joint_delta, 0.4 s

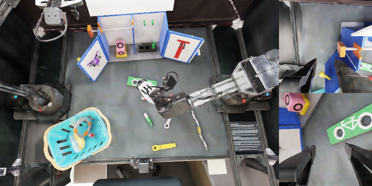R joints 16 18 14 123 -65 -1, 42 -8 115, 70 30 -64, -40 -58 -71, 46. L joints 55 -4 -8 0 101 140, 275 264 293, 0 -1 -100, 4 -100 1, 32. Camera -182 14 814, 25 -1 -97, -5 -100 -1

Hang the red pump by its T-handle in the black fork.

R495425559627537567501 L500500500500500500501
